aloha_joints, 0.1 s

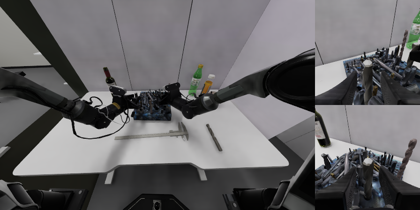R joints 32 117 -52 1 -43 -2, 444 -43 138, 82 49 -28, 51 -86 -1, 36. L joints -26 107 -35 0 -55 1, 408 113 149, 88 -42 -23, -43 -90 0, 36. Camera 17 -11 456, 73 0 -68, 0 -100 0
[-0.463, 1.870, -0.616, -0.004, -0.958, 0.016, 0.36, 0.557, 2.044, -0.905, 0.021, -0.748, -0.028, 0.36]

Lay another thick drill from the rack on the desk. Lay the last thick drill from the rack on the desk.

[-0.457, 1.893, -0.653, 0.005, -0.938, 0.003, 0.36, 0.554, 2.067, -0.934, 0.017, -0.724, -0.027, 0.36]
